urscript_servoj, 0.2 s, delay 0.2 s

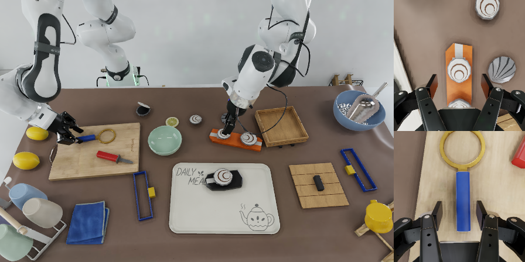R joints 13 6 -36 -131 29 117 -139, 450 -493 44, -10 44 -89, 98 18 -2, 50. L joints -16 1 -19 -127 -15 132 84, 448 99 90, -6 -20 -98, -96 27 0, 73. Camera 1044 -44 891, -58 3 -81, 3 100 1
servoj([0.2331, 0.0965, -0.6243, -2.2884, 0.5094, 2.0495, -2.4241]) # right
rq_move(109) # right
servoj([-0.2847, 0.0250, -0.3331, -2.2216, -0.2675, 2.2961, 1.4656]) # left
rq_move(42) # left

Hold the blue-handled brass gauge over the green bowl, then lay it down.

servoj([0.2251, 0.1149, -0.6225, -2.2801, 0.5534, 2.0456, -2.4649]) # right
rq_move(112) # right
rq_move(44) # left
